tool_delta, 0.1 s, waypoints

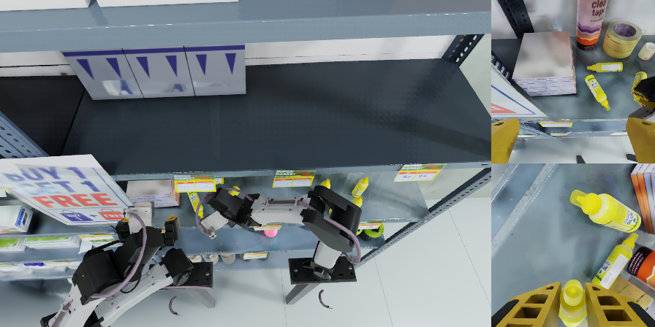R -94 924 390, -38 81 45, -59 -58 56, 19. L -264 755 282, -1 54 84, 100 -1 1, 94. Camera 984, -1 85 52, 100 1 0

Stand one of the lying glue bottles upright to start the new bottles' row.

R491509479489511538487 L500500500
